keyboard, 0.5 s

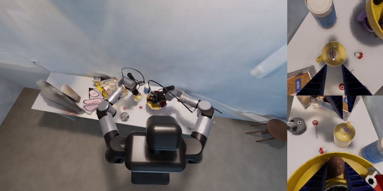R 42 1108 454, -68 71 17, 24 -1 97, 37. L -82 1102 516, 25 96 14, 48 0 -88, 33. Camera 1270, -1 92 40, 100 1 0

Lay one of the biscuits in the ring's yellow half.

R> a1 f1 s1 z12
